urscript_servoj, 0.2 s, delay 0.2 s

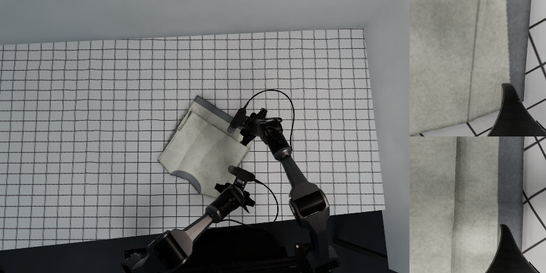R joints 21 128 -103 12 50 -42, 476 -93 56, 24 22 -95, 82 -57 8, 38. L joints -58 115 -80 -4 51 -24, 232 -40 50, 4 -12 -99, -47 -88 9, 39. Camera 240 65 1461, 14 0 -99, -4 -100 0
servoj([0.3644, 2.2308, -1.7947, 0.2019, 0.8788, -0.7255]) # right
rq_move(158) # right
servoj([-1.0155, 2.0143, -1.3946, -0.0703, 0.8967, -0.4275]) # left
rq_move(156) # left

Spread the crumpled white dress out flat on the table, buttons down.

servoj([0.3556, 2.2477, -1.7642, 0.2174, 0.8172, -0.7463]) # right
rq_move(159) # right
servoj([-1.0181, 2.0377, -1.3698, -0.0741, 0.8456, -0.4241]) # left
rq_move(158) # left
